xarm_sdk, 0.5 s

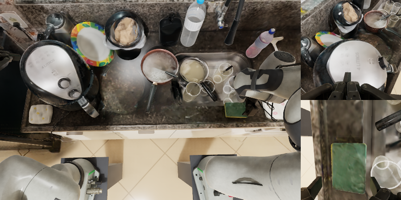R 304 -481 57, -24 1 -97, 97 -1 -24, 88. L 410 436 391, 33 -47 -82, -82 -58 0, 1. Camera 71 -21 974, 29 -1 -96, -2 -100 0
right.set_servo_cartesian([303.8, -480.9, 57.3, -166.2, -0.5, 89.2])
right.set_gripper_position(850)
left.set_servo_cartesian([409.8, 435.8, 391.4, 179.9, -35.3, -54.8])
left.set_gripper_position(6)

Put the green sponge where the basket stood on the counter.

right.set_servo_cartesian([289.8, -483.1, 20.4, -166.8, 0.0, 88.9])
right.set_gripper_position(847)
left.set_servo_cartesian([409.8, 435.9, 391.4, 179.9, -35.2, -54.7])
left.set_gripper_position(0)
